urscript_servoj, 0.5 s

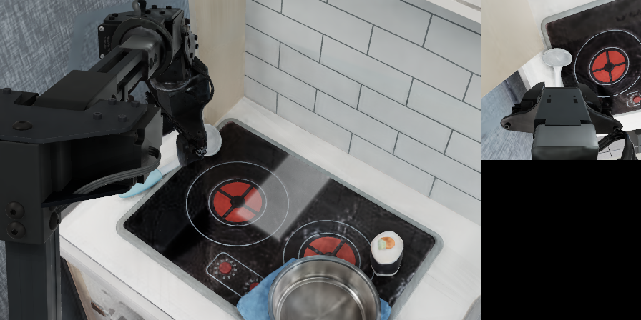R joints 31 30 -1 -1 59 46, 334 202 48, 0 1 -100, -26 -97 -1, 44. Camera 18 -133 596, 48 38 -79, 62 -78 0
servoj([0.5377, 0.5206, -0.0243, -0.0232, 1.0370, 0.8047])
rq_move(55)

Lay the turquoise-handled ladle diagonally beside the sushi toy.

servoj([0.5463, 0.5583, -0.0128, -0.0344, 0.9895, 0.8168])
rq_move(56)
